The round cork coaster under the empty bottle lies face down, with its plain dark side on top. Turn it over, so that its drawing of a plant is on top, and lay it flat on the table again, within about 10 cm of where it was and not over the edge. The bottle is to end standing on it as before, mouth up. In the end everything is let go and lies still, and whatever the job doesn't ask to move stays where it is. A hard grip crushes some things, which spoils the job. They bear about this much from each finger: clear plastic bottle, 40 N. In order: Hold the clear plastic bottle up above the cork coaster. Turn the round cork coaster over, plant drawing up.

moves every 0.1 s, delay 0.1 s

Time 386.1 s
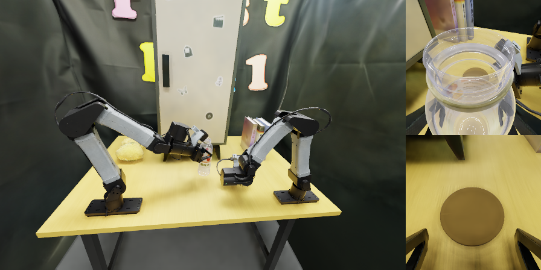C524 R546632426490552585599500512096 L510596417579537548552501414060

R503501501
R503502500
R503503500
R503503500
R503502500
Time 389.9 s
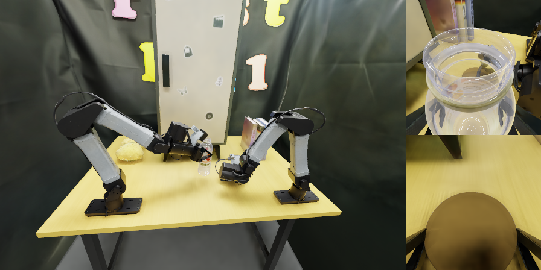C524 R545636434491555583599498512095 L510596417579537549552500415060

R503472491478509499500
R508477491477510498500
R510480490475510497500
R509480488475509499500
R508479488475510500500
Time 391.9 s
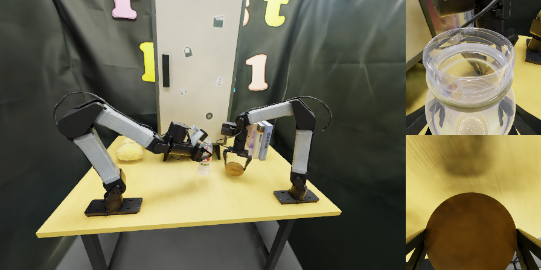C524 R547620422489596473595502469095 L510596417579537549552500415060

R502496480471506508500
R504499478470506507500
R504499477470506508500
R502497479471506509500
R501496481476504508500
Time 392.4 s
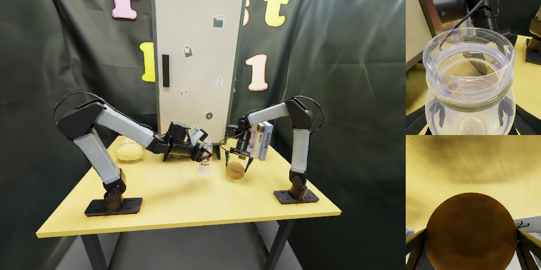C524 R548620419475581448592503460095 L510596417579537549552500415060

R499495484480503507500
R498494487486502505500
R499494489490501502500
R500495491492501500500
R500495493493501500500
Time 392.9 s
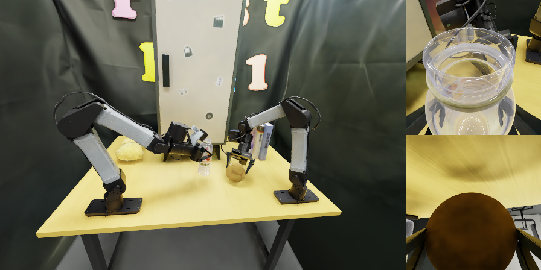C524 R548620416467570437590504457095 L510596417579537549552500415060

R501496493494501499500
R501497493494501498500
R502497494495501498500
R502498495496500498500
R502498496497500498500
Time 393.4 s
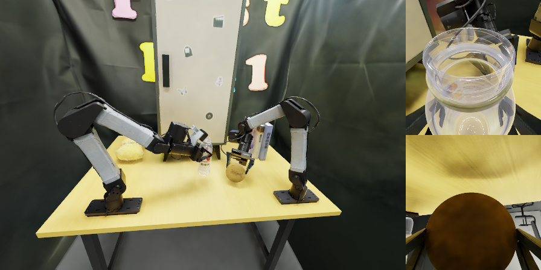C524 R548620415466568434590503456095 L510596417579537549552500415060

R501498498
hold
hold
R499499501
R498499502
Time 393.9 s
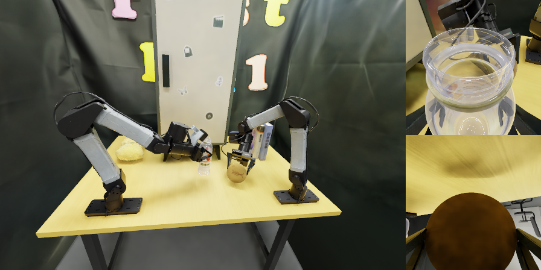C524 R549620414467567433590500456095 L510596417579537549552500415060

R498499502
R498499502
R498499502
hold
hold
hold
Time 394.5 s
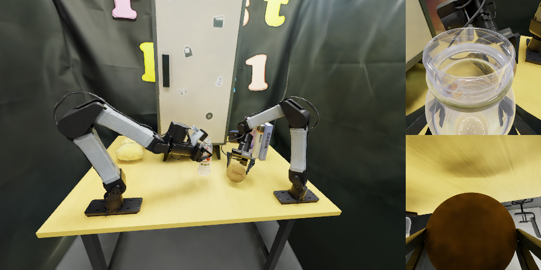C524 R548619414467567433590501456095 L510596417579537549552500415060

hold
R503505501 L501500500500500500508
R505509502
R509515505
R513521509
R516523516
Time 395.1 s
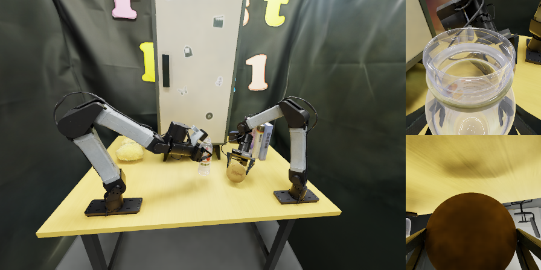C524 R549621415467566433590500456095 L510596417579537549552500415060

R516521521502500500500
R517519524505499499500
R517516525507498498500
R515515524510497497500
R515516524511497495500
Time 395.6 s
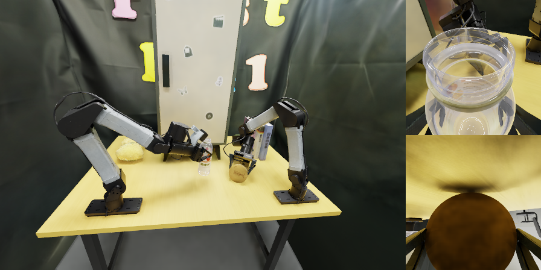C524 R554626423465566434589501454095 L510596417579537549552500415060

R515521521514497492500
R515526522517497490500
R515531521521497488500
R515536522524497487500
R515538522525497486500
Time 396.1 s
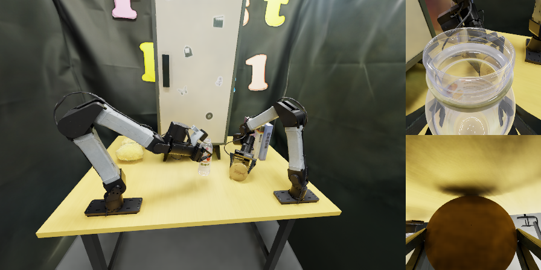C524 R555627426466570437589502454095 L510596417579537549552500415060

R515539520524498487500
R514536517521497488500
R511531514517497490508
R510524511514498491514
R509519509510499493500
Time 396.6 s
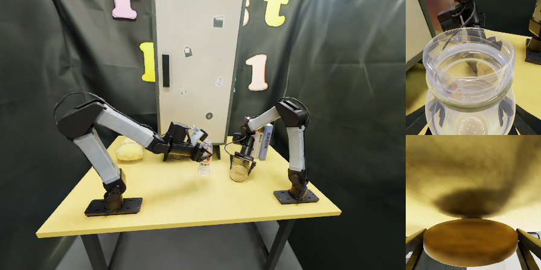C524 R557633430471580448589503455096 L510596417579537549552500415060

R507514506507500494500
R505511505506501496500
R503508503504501497500
R502505502503501498500
R501498504
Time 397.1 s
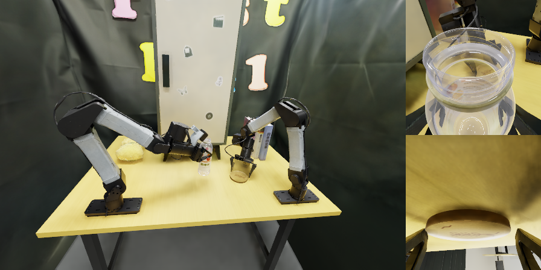C524 R559637431477585453590501456097 L510596417579537549552500415060

R502494504
R504486509
R506478513501500500500
R507464515504499499500
R509453515507499498500
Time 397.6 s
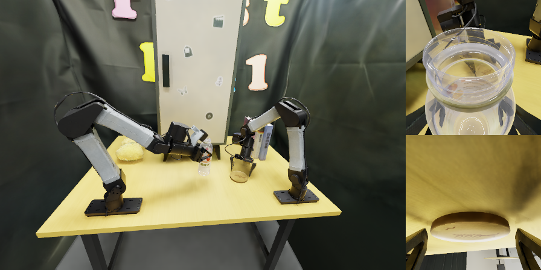C524 R559636434478587456589500455097 L510596417579537549552500415060

R518446507511496496500 L505499501
R527443502514495494500 L510499502
R544451495515493492500 L524498504
R556459491516491491500 L534496506
R567468488516488491500 L546495509
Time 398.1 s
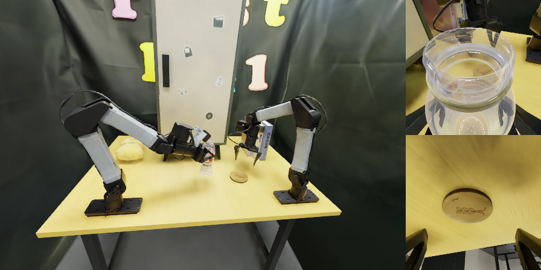C524 R567619437483595474591505459097 L517597418579538548551501414060

R576475485515487490500 L551495511
R573479486514486490500 L554495512
R567481487514485490500 L554496512
R551485489510486491500 L551498512
R540489490507488493500 L549502513
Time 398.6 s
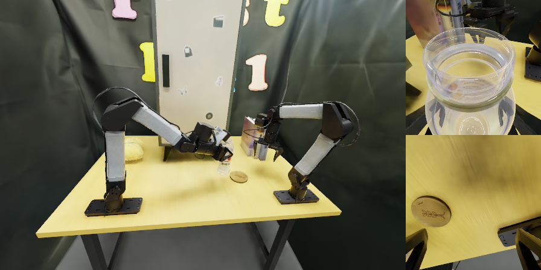C524 R592611434493600494595505468097 L540595422580536548551501414060

R525494492502491495500 L542510514
R516497493500493496500 L537518514
R509497495500494497500 L527525513498499504500
R507497495500496498500 L522527513498499504500
R506497495499496499500 L513522510499499503500
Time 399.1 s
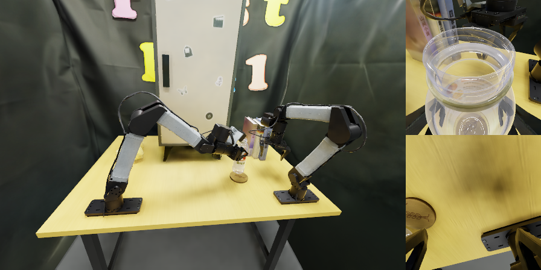C524 R596610434497600497596502473097 L556598427581534549552500414060

R506497495499497499500 L508517509499499503500
R505497495 L503510507
R504497497 L501505506
R502498499 L499505504
L498507504
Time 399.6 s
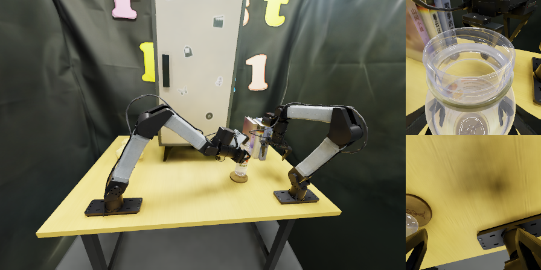C524 R598609432498600496597501476097 L559601428580535548552501414060

L498507504
L498507504
L499507502
L499506502
L499505502
L499503502
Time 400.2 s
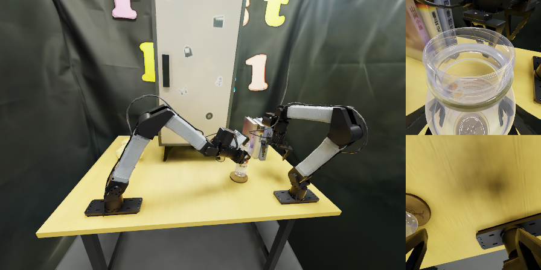C524 R598609432498600496597501476097 L559603428580536548552501414060

L498502502
L498502502
L498502501
L498502501
L499501501
hold
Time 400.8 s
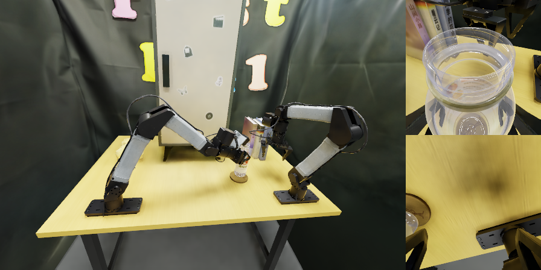C524 R598609432498600496597501476097 L559603428580537548552501414060

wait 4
L499503501
L499507501
L499511501
L499515501
L499514500
L499511500
